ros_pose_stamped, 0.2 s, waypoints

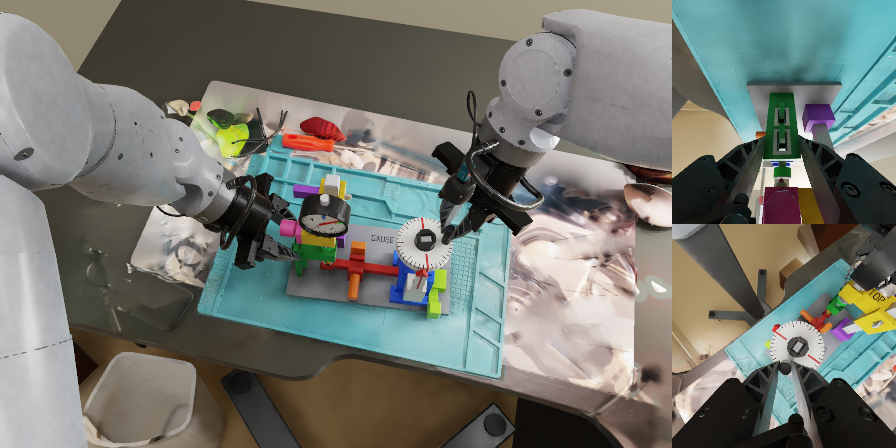R 422 -56 181, -24 25 -94, 69 72 1, 12. L 416 145 90, 2 -64 -77, 100 3 0, 36. Camera 83 40 790, 47 7 -88, 16 -99 0
right_pose: {position: {x: 0.4223, y: -0.0563, z: 0.1809}, orientation: {x: -0.367, y: -0.914, z: -0.070, w: 0.160}}
right_gripper: {position: 0.0119}
left_pose: {position: {x: 0.4159, y: 0.1450, z: 0.0900}, orientation: {x: 0.656, y: 0.674, z: -0.236, w: 0.243}}
left_gripper: {position: 0.0361}

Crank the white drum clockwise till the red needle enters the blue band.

right_pose: {position: {x: 0.4175, y: -0.0565, z: 0.1809}, orientation: {x: -0.367, y: -0.914, z: -0.070, w: 0.161}}
right_gripper: {position: 0.0000}
left_pose: {position: {x: 0.4159, y: 0.1450, z: 0.0900}, orientation: {x: 0.656, y: 0.674, z: -0.237, w: 0.243}}
left_gripper: {position: 0.0000}
